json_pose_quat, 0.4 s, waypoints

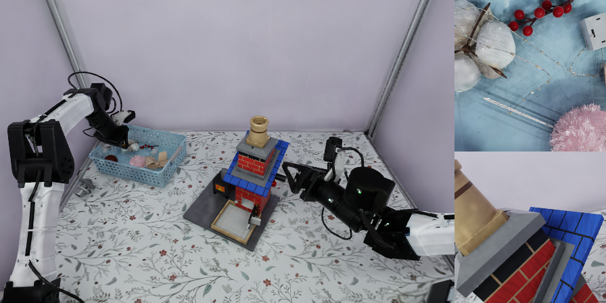R 288 -139 232, 84 53 -6, 43 -74 -52, 61. L 553 400 93, 32 -14 -94, -37 -93 2, 19. Camera -184 17 678, 77 1 -64, 1 -100 -1
{"right": {"position": [0.288, -0.139, 0.232], "rotation": [0.360, -0.730, -0.007, -0.581], "gripper": 0.061}, "left": {"position": [0.553, 0.400, 0.093], "rotation": [0.042, 0.967, -0.183, 0.174], "gripper": 0.019}}

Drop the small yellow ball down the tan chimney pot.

{"right": {"rotation": [0.360, -0.729, -0.008, -0.582], "gripper": 0.062}, "left": {"position": [0.551, 0.406, 0.112], "rotation": [0.037, 0.964, -0.188, 0.186], "gripper": 0.012}}
